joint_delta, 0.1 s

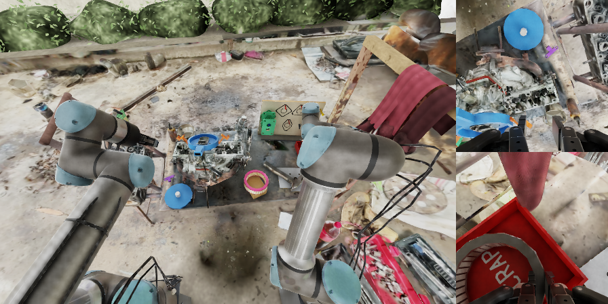R joints 69 -59 94 -119 -104 -69, 601 -466 49, -17 -20 -97, -75 66 0, 14. L joints 75 -111 113 -124 -96 8, 479 285 377, 48 -23 -85, 42 91 0, 35. Camera -43 26 924, 63 -4 -77, -8 -100 -2

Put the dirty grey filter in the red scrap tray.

R498501501499504497511 L500500500500500500499
